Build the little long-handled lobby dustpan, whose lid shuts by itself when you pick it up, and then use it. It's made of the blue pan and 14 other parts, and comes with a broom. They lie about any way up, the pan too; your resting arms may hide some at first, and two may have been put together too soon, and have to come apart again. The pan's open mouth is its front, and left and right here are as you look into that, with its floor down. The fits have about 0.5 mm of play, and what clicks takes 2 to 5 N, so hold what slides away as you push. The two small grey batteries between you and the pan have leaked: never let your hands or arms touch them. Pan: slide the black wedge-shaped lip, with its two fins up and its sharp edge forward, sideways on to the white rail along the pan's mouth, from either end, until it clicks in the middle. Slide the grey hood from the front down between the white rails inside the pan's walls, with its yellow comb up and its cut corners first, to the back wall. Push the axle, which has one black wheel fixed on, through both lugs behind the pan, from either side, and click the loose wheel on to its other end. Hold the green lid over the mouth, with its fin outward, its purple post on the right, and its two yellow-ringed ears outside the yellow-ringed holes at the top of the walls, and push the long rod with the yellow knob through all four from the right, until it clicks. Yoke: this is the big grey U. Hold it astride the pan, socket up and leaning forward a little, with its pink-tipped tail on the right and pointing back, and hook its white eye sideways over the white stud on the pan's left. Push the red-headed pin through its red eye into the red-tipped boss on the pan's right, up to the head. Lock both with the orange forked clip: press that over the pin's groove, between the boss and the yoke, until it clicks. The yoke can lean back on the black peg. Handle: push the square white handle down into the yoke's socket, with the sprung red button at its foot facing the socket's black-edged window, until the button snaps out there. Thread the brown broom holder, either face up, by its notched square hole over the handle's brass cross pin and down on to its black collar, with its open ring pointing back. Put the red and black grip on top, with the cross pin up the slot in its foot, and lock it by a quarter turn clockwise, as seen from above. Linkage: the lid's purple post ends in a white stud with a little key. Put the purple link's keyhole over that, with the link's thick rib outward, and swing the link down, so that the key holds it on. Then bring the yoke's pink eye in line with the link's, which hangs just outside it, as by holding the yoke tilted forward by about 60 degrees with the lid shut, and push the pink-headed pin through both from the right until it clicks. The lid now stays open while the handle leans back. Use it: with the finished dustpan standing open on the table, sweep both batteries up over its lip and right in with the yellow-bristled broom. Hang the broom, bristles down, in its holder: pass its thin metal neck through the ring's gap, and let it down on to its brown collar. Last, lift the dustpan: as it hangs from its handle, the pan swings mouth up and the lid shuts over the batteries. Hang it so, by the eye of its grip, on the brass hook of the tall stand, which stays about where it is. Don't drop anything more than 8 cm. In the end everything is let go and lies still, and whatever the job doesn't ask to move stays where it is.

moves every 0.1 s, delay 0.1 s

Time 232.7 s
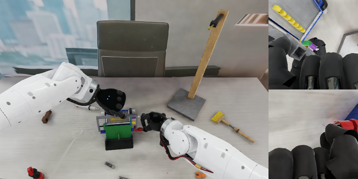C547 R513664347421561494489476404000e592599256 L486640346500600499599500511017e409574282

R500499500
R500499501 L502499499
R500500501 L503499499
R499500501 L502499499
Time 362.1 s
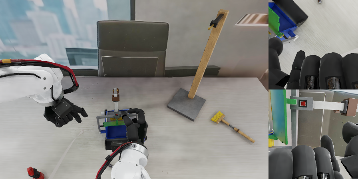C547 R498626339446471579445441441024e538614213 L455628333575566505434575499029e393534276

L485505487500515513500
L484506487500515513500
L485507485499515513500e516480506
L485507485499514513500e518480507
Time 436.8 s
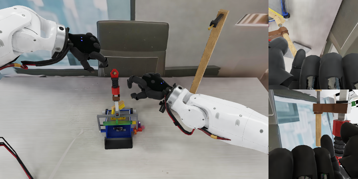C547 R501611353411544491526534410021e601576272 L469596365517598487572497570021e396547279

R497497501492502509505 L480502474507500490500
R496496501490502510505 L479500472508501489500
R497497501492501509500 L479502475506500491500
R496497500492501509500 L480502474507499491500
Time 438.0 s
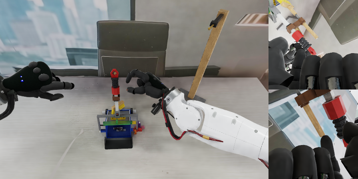C547 R499605356401505491509508401026e598582270 L449595337552584515563451560021e374550241

R494494500487502514500
R494494500488502514500
R496497500493501508500e496509496
R496497499494501507500
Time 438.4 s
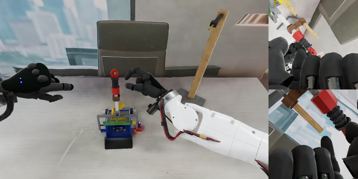C547 R498603357401486496505492400028e597584269 L448596337552584515563450560021e374549240

R497495501491503510500
R496496500492502509500
R495496500492501509505
R496495501490502511505
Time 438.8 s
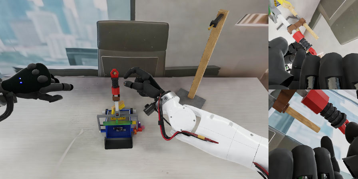C547 R498601357404474501504481402029e596587268 L448596337552584515563450560021e374549240

R496496500493501509500
R497498499497500504500
hold
hold
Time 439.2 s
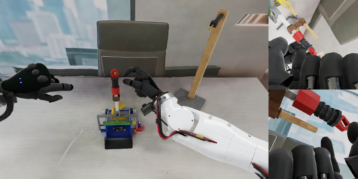C547 R497599358406465505504474404032e594589267 L448596337552584515563450560021e374549240

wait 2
R492504500
R486507500
R485508499
R489507499
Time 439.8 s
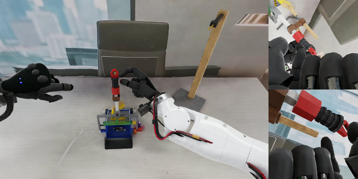C547 R494601358407465505504474404032e592590268 L448596337552584515563450560021e374549240

R491505500
R492505500
R492505500
R495504500
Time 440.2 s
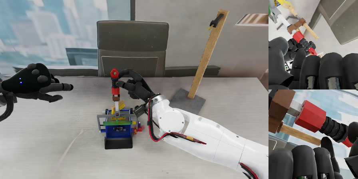C547 R490602358407465505505474404032e590591269 L448596337552584515563450560021e374549240

R495503500
R494504500
R493504500
R496503500500500499466
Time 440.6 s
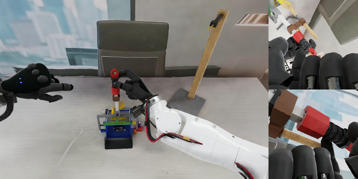C547 R488603358407465505505474404032e588592270 L448596337552584515563450560021e374549240

R498502499500500499466
R500502499500500499483
R500502500500500499483
R499502500500500500483
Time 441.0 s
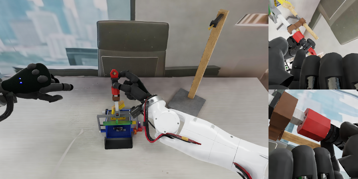C547 R487603358406465505504474404020e587592270 L448596337552584515563450560021e374549240

hold
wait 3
R500497500
R500493500
R500488499
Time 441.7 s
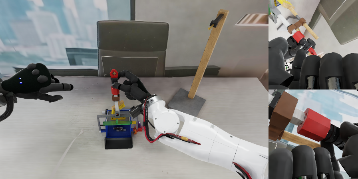C547 R487603358406465505504473404020e587592270 L448596337552584515563450560021e374549240

R500483499502500501490
R500478497504500501490
R501473497506500501490
R502471497507500502490
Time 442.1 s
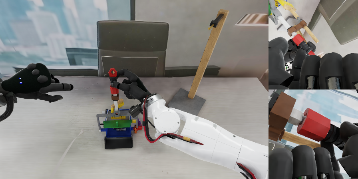C547 R486600356406466504505475403020e589591270 L448596337552584515563450560021e374549240

R502470497506501502490
R502470496506500502490
R501470496507500501490
R502471497507500501490
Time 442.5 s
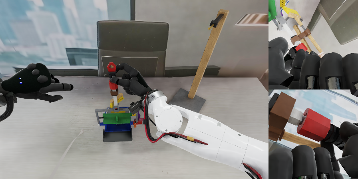C547 R487592354406466502505482402020e591589270 L448596337552584515563450560021e374549240

R501470497506500502490
R502470497506500502490
R502470496507500502490
R502471496507501501490
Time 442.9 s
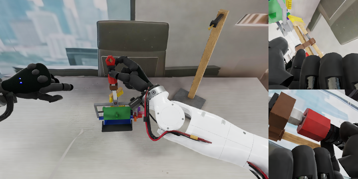C547 R487583352406465499505489401020e593587270 L448596337552584515563450560021e374549240

R502471495506501501490
R502470495506500502490
R502470496507500502490e502499499
R501478498505500501490e500501499
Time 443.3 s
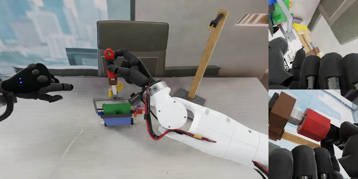C547 R487575350406466497504496400020e594586270 L448596337552584515563450560021e374549240

R501487499
R501492500
R501491500
R501491500
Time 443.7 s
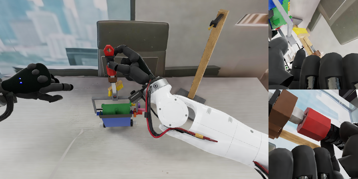C547 R487573350406466497504498400020e594586270 L448596337552584515563450560021e374549240

R501493499
R501495500
R501497500
hold
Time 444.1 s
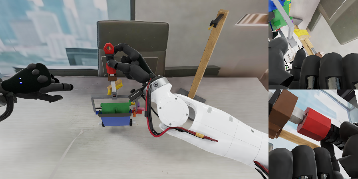C547 R487571350406465496505499400020e595586270 L448596337552584515563450560021e374549240

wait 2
R511499502500503500490 L510489501496499498500
R521498503500506500490 L520478502493497497500
R526500504500508500490 L525471503494498497500
R526502504499508500490 L527471502493498496500
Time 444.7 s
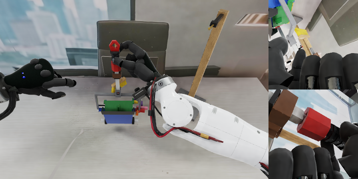C547 R492570351407464501499500400020e597585268 L453591338554583511559453566021e374549241

R526502504499507500490 L527471502493498496500
R526501504499507499490 L526472502494498497500
R526501504500508499490 L526471502493497497500
R526501504500508500490 L527471502493498497500
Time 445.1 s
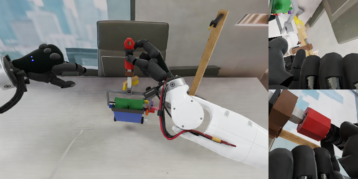C547 R503569353407464511488499401020e602584264 L463581339559581503553458574021e375548244

R525502503499507500490 L527471502494498497500
R526501503499507499490 L527472503494498496500
R527501504499508499490 L528472502493498496500
R526501504500508499490 L527474502493498497500
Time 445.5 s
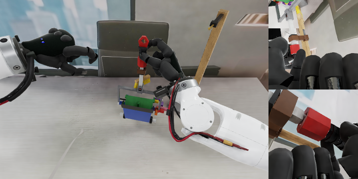C547 R513568354409464521478499402020e606582260 L473570340563577497547465581021e376548250

R526501504500507499490 L528474503494498497500e509504521
R527501504499507500490 L530475504493497496500e511505523
R526501504499507500490e506499488 L529477503493498496500
R525501503499508499490e506500489 L530481503493498497500
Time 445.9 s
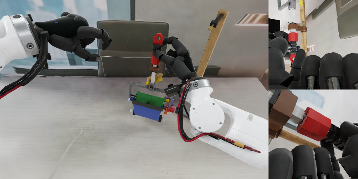C547 R524568356412464530468499405020e609580257 L484561342568573492541472587021e380548258

R527501504499508499490 L531479506493497496500
R525501504500507499490 L530480505493498496500
R526501504500507499490 L531482506493498497500
R527501504499508500490 L533483507493497497500
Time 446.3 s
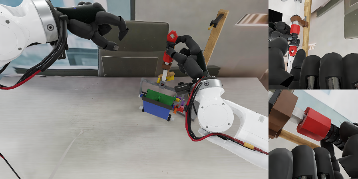C547 R534567358415464539458499409020e612578253 L495554344572568487536480591021e386548268

R526501504499508500490 L533484506493498496500
R525501503500507499490 L533486507493498496500e525504526
R526501504500507499490 L534488509493497496500e528505526
R526501504499508499490 L535489507492498496500
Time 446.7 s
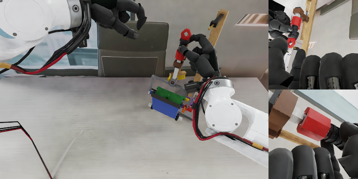C547 R544566360420464548449499414020e614576251 L508549348576563483530488595021e395547278

R526501504499508499490 L535490507492498497500
R526500504500507499490 L535488508493498496500
R526500504500507500490 L535488508493498496500
R517502503499505500490 L535489508492497496500
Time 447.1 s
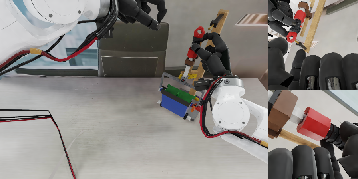C547 R554566361425464556440499420020e616574249 L521545351580556480526498597021e406547287

R506503501 L535488508492497496500e536502517
R501502500 L533489507493498497500e534502515
L522493504496499498500
L517495503496499498500
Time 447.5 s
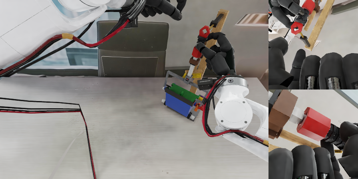C547 R557566362427464558438499422020e616574248 L534542355584550478522506597021e418547293

L516494504496499498500
L517494503497499498500
L514494502497499498500
L511495502
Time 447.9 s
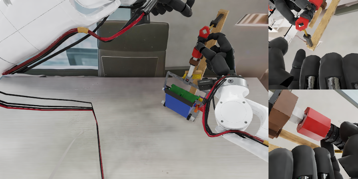C547 R557566362427465558438499422020e616574248 L540540357585547477520511597021e424546295

L509495502498500499500
L508496502
L508496501498499499500
L508496501
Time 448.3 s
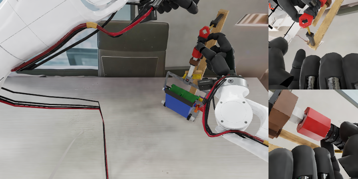C547 R557566362427465559438499422020e616574248 L543539358586545477520513597021e428546296

L507496501499500499500
L504497500
L502498500
L501498499
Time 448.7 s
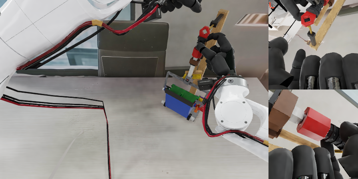C547 R557566362427465559438499422020e616574248 L545539358586545477519514597021e430545297

L501498499
L501498499
L501498500
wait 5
R503500504
R507500507
R508499508
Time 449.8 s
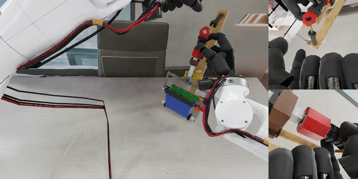C547 R558566363427465559438498422020e616574248 L545538358586544476519514597021e430545297

R507498508500499500490
R506499508
R506499507
R505500507
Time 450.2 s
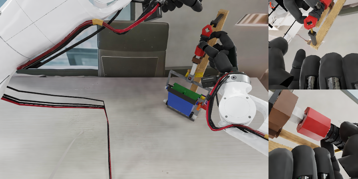C547 R561567366426466558438498421020e616573249 L545538358586544476519514597021e430545297

R504501507
R504502507
R505503507
R505503507
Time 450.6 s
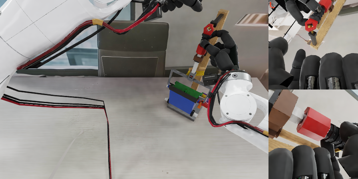C547 R563567368427465558438498421020e616574249 L545538358586544476519514597021e430545297

R504501506
R502499504
R502499505
R503499506
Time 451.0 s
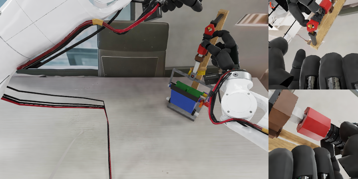C547 R564568370427466558438498421020e615574250 L545538358586544476519514597021e430545297

R503499505
R501498502
hold
hold
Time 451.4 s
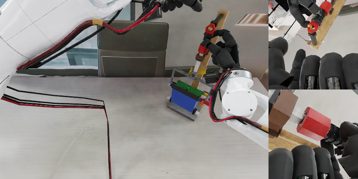C547 R565568372427466559438498421020e615574251 L545538358586544476519514597021e430545297

hold
hold
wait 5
R500502501
R500503501
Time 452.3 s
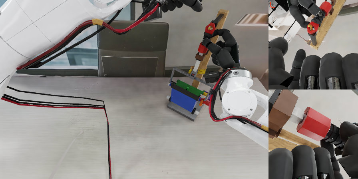C547 R565568372427465558438498421020e615574251 L545538358586544476519514597021e430545297

R500504500
R500504500
R500504500
R500504500
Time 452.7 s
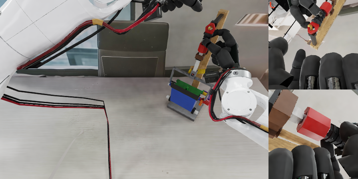C547 R565568372427465558438499421020e615575251 L545538358586544476519514597021e430545297

R500504500
R500504500
R500503500
R500502500
R500502500
R500502500
hold
R500502500
R500503500
R500503500500500500514
R500504499500500500507
R500504499500500500514
R500503500500500500510
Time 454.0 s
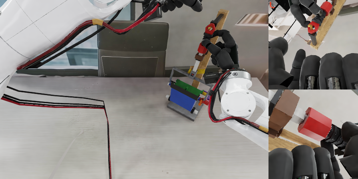C547 R565569372427464558438499421024e614575251 L545538358586544476519514597021e430545297

R501502501499500500505
hold
hold
hold
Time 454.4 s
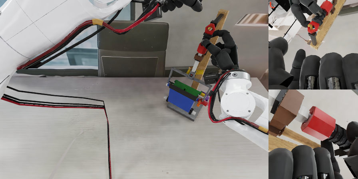C547 R565569372427464558439499421030e614575251 L545538358586544476519514597021e430545297

R504496496
R509491493
R518486486
R523485483
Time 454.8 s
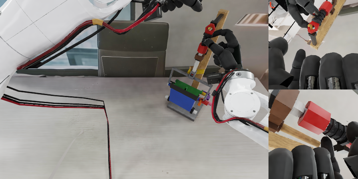C547 R568567370427464558439498421030e616573249 L545538358586544476519514597021e430545297

R522487483
R518490486
R514492489
R511493491
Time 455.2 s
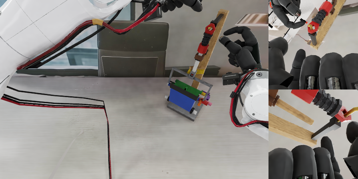C547 R575563364427464558438498421030e621565242 L545538358586544476519514597021e430545297

R509494492
R508495494
R507496495
R506496495
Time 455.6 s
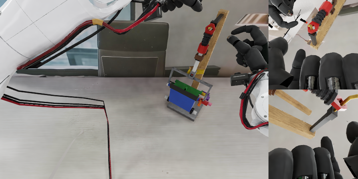C547 R579561361427465558438498421030e623561239 L545538358586544476519514597021e430545297

R505496495
R505496496
R504497497
R502498498
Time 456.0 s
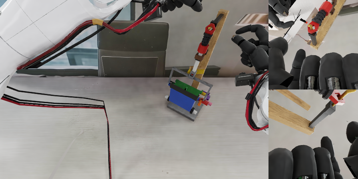C547 R581559360427465558438499421030e623558237 L545538358586544476519514597021e430545297

hold
hold
hold
hold
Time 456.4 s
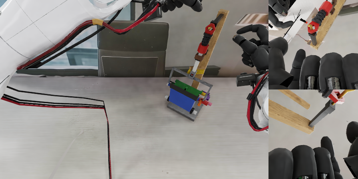C547 R581559359427465558438499421030e624558237 L545538358586544476519514597021e430545297

hold
hold
hold
hold
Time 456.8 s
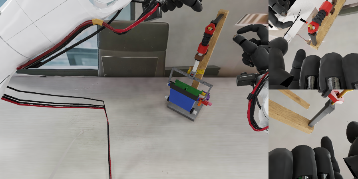C547 R581559359427465558438499421030e624558237 L545538358586544476519514597021e430545297

hold
hold
hold
hold
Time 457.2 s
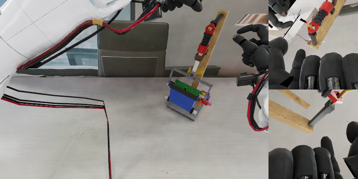C547 R581559359427465558438499421030e624558237 L545538358586544476519514597021e430545297

hold
hold
hold
